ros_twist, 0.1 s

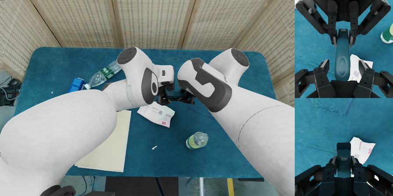R 546 -147 145, -1 35 -94, -100 -2 0, 26. L 541 -84 158, 1 -47 -88, -100 -2 0, 60. Camera 240 -7 878, 36 2 -93, 6 -100 0

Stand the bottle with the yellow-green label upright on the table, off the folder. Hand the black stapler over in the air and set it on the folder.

right_twist: {linear: {x: 0.000, y: 0.000, z: 0.000}, angular: {x: 0.00, y: 0.00, z: 0.00}}
right_gripper: {position: 0.000}
left_twist: {linear: {x: -0.003, y: 0.000, z: 0.005}, angular: {x: 0.00, y: 0.00, z: 0.00}}
left_gripper: {position: 0.020}
